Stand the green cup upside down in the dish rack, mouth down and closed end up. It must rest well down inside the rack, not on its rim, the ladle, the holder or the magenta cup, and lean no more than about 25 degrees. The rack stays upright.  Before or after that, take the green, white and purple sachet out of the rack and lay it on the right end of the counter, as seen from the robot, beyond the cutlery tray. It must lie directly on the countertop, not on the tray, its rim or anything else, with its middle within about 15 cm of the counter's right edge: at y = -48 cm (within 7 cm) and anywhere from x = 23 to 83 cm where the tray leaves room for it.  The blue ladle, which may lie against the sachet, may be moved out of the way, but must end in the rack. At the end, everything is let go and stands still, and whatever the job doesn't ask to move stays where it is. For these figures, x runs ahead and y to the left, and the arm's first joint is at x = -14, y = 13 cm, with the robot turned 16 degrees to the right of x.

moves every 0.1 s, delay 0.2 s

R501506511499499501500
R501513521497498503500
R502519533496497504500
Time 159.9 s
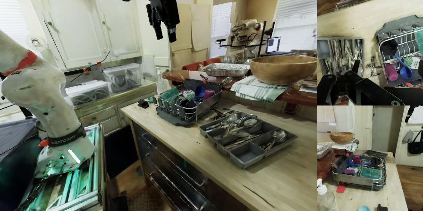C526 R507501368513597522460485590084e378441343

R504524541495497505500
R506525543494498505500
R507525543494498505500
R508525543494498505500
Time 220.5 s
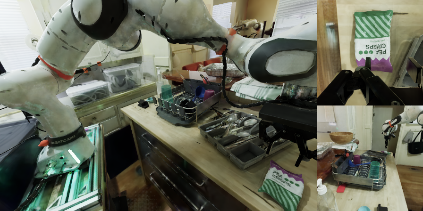C526 R580579315497600496437502578055e470484351

R494492498499499504500
R496504497498499503500
R497506497498499503500
R498504497498499503500
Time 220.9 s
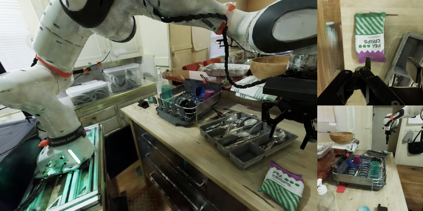C526 R578570316497600497437500578055e467479351

R500502497
R501501498
R503499498
R504499499
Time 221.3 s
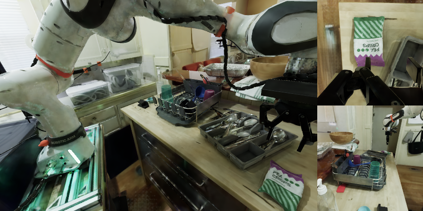C526 R577572315494600495437500577055e468479351

R504499499
R503499498
R502500498
R501500498
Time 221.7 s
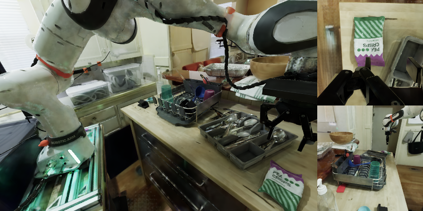C526 R578571316494600495436500577055e468480351

hold
hold
hold
hold
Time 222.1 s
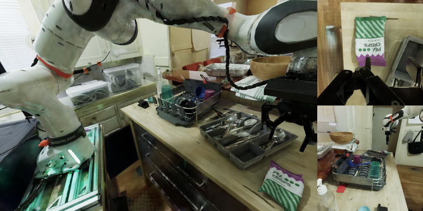C526 R578571315494600495437500577055e468480351

hold
hold
hold
hold
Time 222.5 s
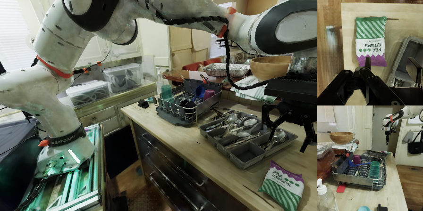C526 R578571315494600495437500577055e468481351

hold
hold
hold
hold
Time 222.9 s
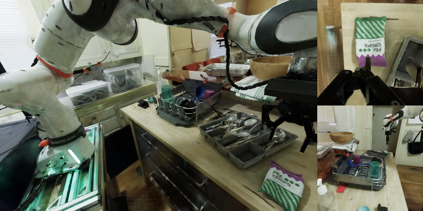C526 R578571315494600495437500577055e468481351

hold
hold
hold
hold
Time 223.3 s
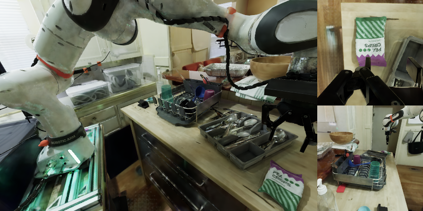C526 R578571315494600495437500577055e468481351

done
